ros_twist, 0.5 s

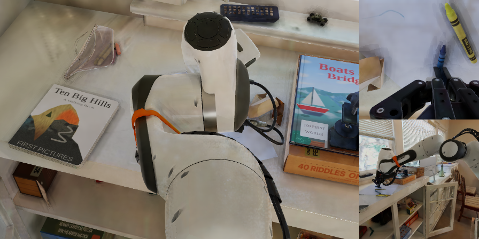R 840 142 23, 45 4 -89, -8 100 1, 6. Camera 137 4 761, 64 19 -75, 29 -96 0

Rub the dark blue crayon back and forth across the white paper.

twist: {linear: {x: 0.014, y: -0.082, z: 0.000}, angular: {x: 0.00, y: 0.00, z: -0.10}}
gripper: {position: 0.000}
